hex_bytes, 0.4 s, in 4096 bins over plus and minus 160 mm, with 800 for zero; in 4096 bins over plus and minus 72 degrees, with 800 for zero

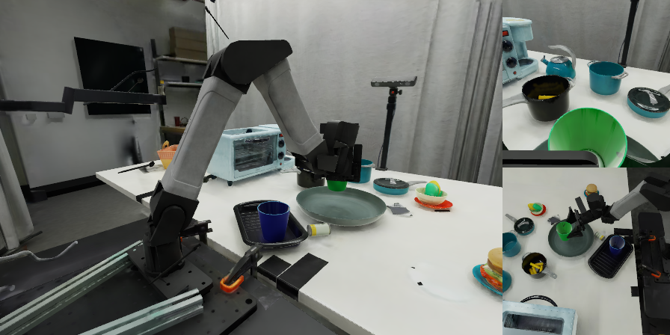R 248 221 698, 35 20 91, 93 0 -36, 67. Camera 327, -1 26 97, 100 3 0

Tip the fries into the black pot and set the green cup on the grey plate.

69A8347B17CA7CB81C2AD
